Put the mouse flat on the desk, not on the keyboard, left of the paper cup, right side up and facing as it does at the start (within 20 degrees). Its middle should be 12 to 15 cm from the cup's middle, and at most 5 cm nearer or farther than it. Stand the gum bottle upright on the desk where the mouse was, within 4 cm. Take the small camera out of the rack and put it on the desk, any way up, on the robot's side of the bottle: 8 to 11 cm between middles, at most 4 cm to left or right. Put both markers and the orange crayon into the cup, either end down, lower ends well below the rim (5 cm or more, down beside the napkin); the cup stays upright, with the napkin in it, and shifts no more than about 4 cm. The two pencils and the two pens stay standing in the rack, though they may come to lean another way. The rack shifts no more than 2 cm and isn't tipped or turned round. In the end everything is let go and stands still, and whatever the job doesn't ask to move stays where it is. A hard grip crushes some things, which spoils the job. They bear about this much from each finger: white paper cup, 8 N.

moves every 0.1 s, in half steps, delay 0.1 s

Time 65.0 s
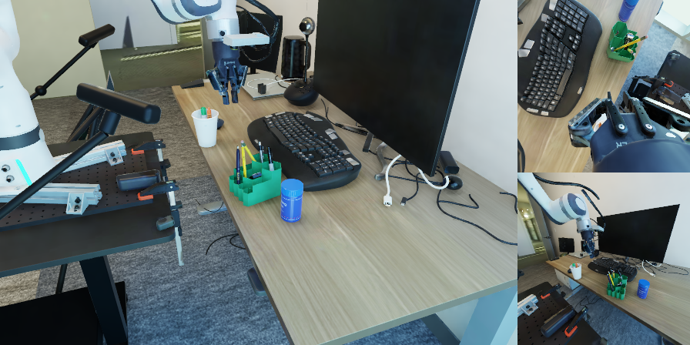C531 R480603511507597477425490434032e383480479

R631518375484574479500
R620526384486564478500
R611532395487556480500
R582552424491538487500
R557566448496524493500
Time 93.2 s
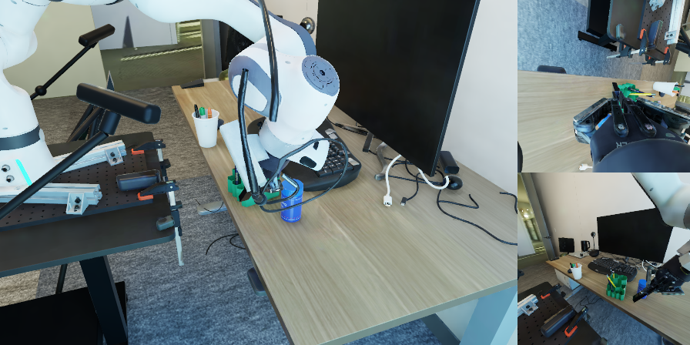C531 R495622431469585543460447574011e417515447

R533568514507498488490
R533546510506498487490
R533532510506498487490
R530520509506500487490
R530516509506500487490
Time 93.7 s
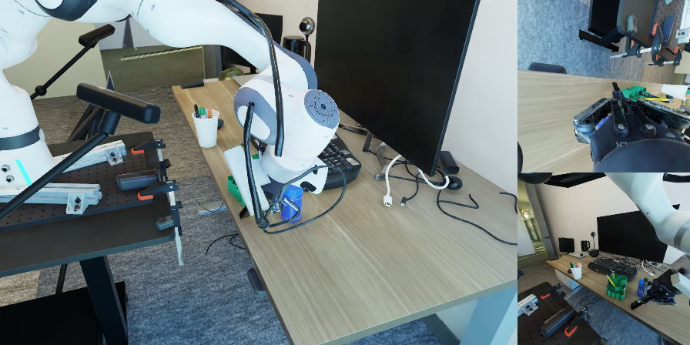C531 R495633431467584543459447574011e420522447

R528510510507500488490
R528506510507500488490
R529502512507500488490
R527500511507500488490
R527500511507500488490
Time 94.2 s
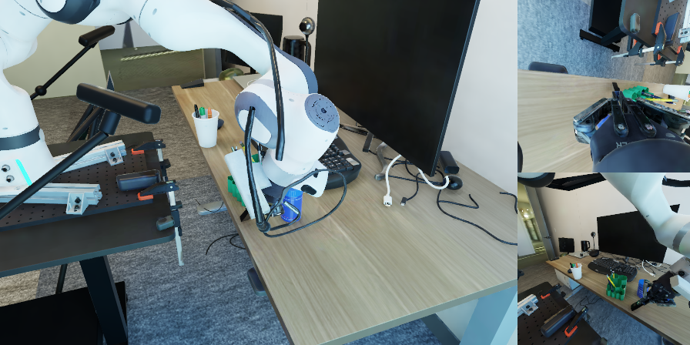C531 R495635431468585542459447574011e420523447

R527500511507500488490
R523500509505500489490
R515500504504500492490
R507500503
hold
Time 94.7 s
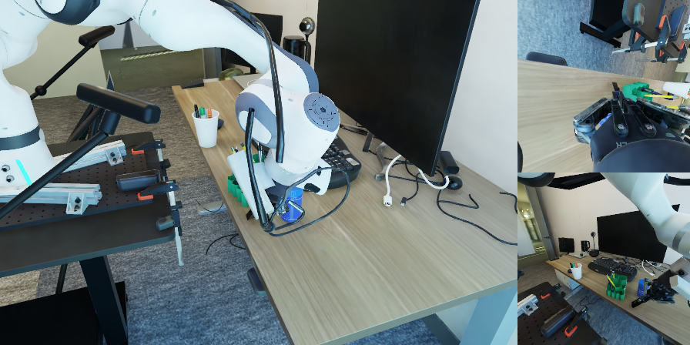C531 R499635433472585545456447573011e420524446

hold
hold
hold
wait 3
R497500499500500500529
R497500499500500500529
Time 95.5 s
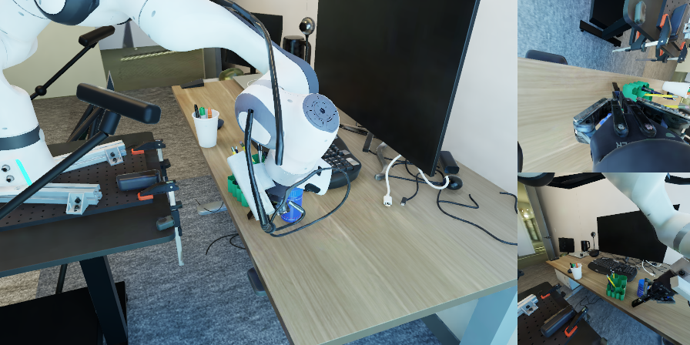C531 R499635433472585545456447572012e420524446

R497500499500500500528
R497500499500500500519
R497500499500500500510
hold
hold
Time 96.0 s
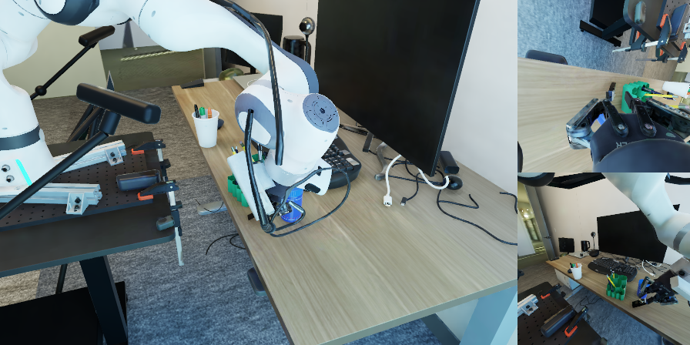C531 R499635433472585545456447572040e420524446

hold
hold
hold
hold
hold
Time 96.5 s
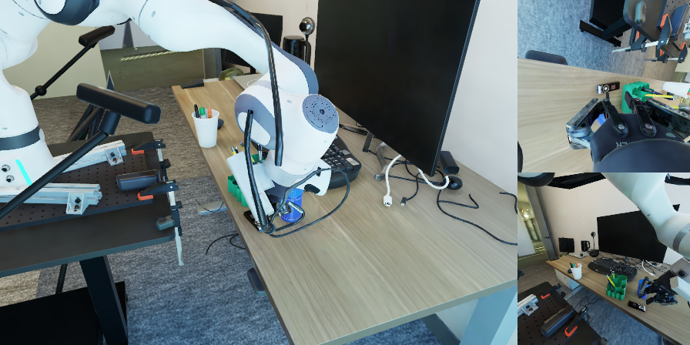C531 R499635433472585545456447572040e420524446

hold
R502512499
R502526499
R504538495
R508546490
R513548484
R520546480
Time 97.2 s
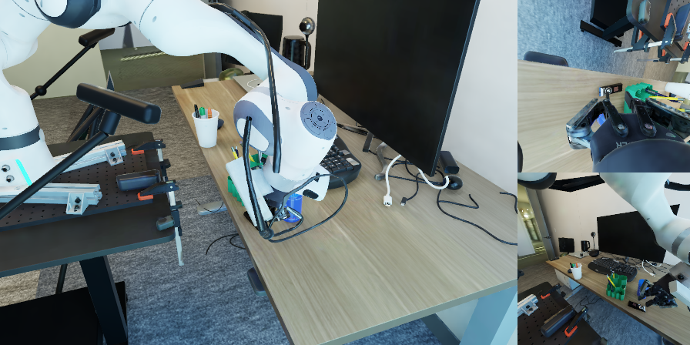C531 R498638432472585545456447572040e421525446

R531522470
R538500463
R530452473
R519412485
R509386496
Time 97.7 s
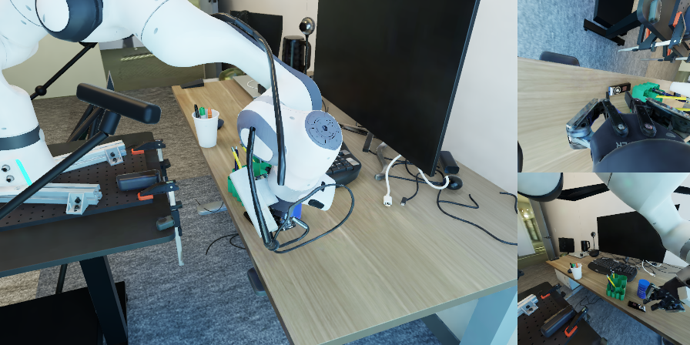C531 R501641427474585545455448573040e422530443

R502372503500500507500
R494382506498500508500
R489400502497500509500
R486434500497500509500
R484462498497500509500
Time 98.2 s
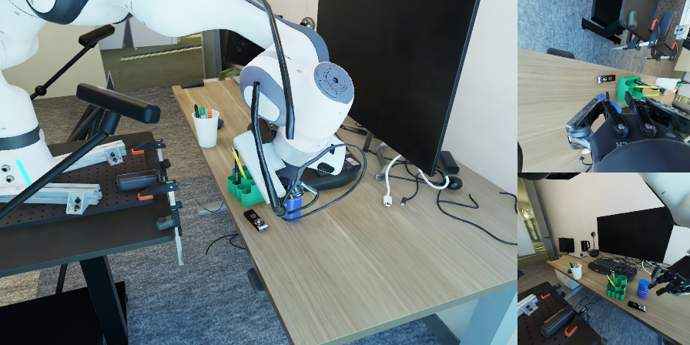C531 R504619427476585547453447571040e419522443

R483482497495502511500
R483492497495502511500
R483492497495502511500
R483492497495500511500
R483492497495500511500
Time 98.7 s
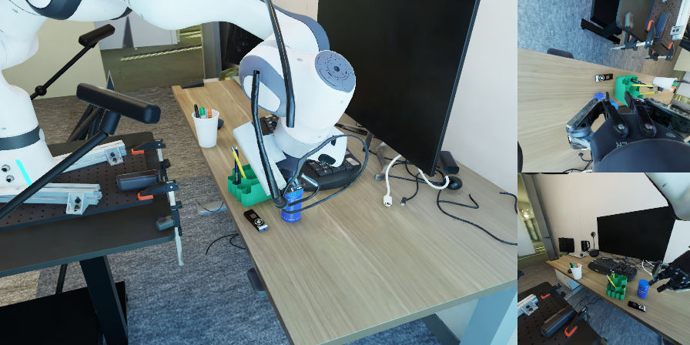C531 R504617427476585547454447571040e418521443

R483492497497500509500
R483492497497500509500
R489492498496500508500
R493492497
R499494498
hold
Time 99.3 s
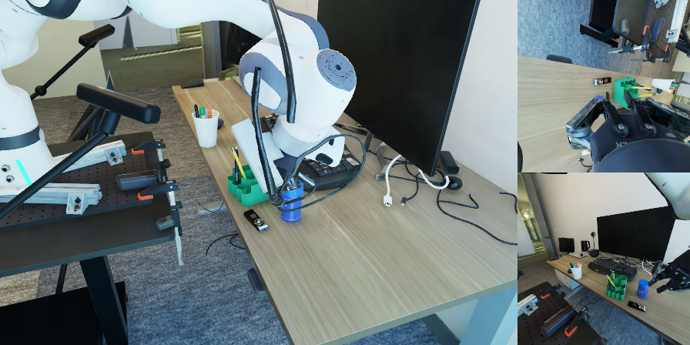C531 R502616427472585546456447572040e418520443

hold
R503504501
R503504501
R502504499
R502504499
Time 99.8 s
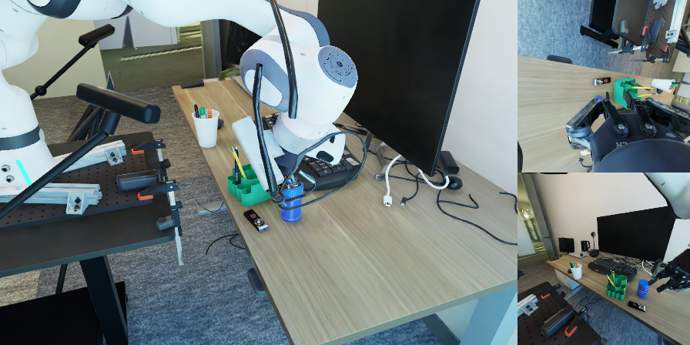C531 R502615427472585545456447572040e418520443

R502504499
R502504499
R502504499
R502504499
R502504499
R502504499
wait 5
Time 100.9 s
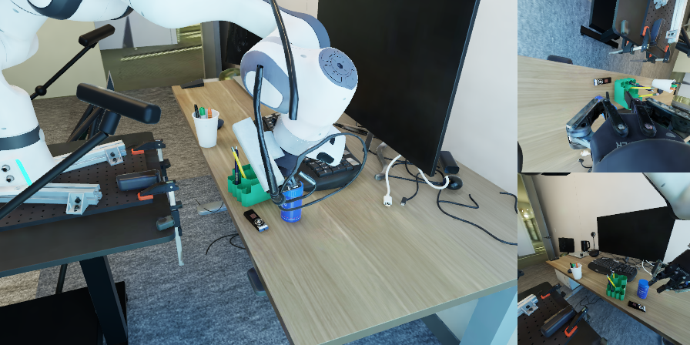C531 R502616427472585545456447572040e418521443

hold
hold
hold
hold
hold
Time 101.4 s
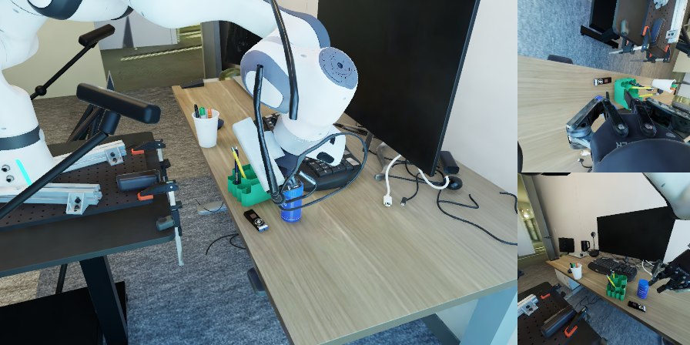C531 R502616427472585545456447572040e419521443

hold
hold
hold
hold
hold
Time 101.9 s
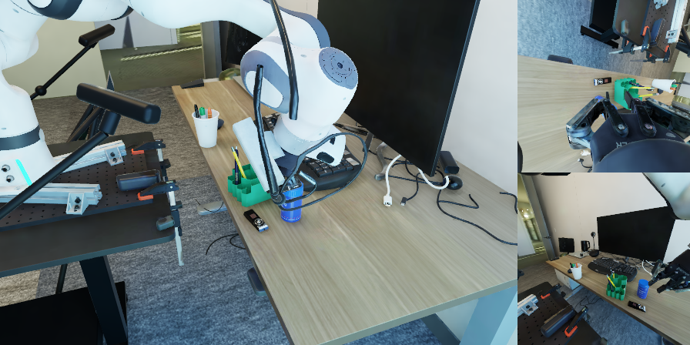C531 R502616427472585545456447572040e419521443

done
